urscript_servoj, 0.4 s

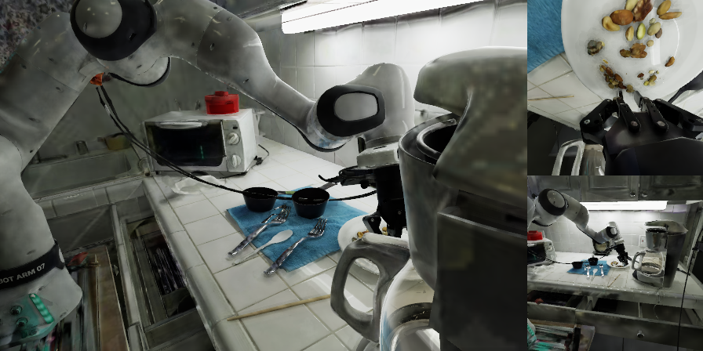R joints -6 46 -32 -84 -4 126 90, 586 -441 22, -18 -38 -91, 90 -44 0, 32. Camera 162 -696 374, 47 81 -36, 85 -52 -7
servoj([-0.1032, 0.7965, -0.5572, -1.4639, -0.0628, 2.2050, 1.5757])
rq_move(163)

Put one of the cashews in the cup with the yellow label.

servoj([-0.1061, 0.7967, -0.5549, -1.4576, -0.0548, 2.2009, 1.5718])
